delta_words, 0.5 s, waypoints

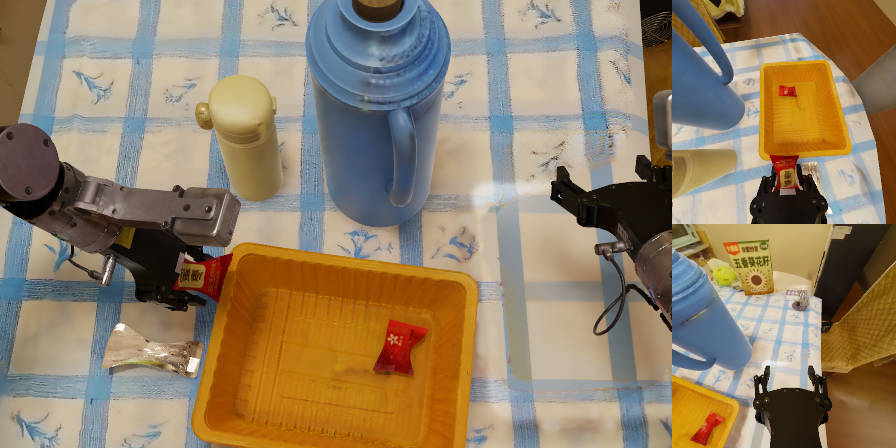R 230 664 316, -10 57 82, 99 0 13, 71. L -176 744 244, 44 90 -8, -19 0 -98, 38. Camera 849, -4 93 38, 100 4 0

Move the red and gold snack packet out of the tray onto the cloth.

L left 36 down 41 away 16 tipaway 0 close 2
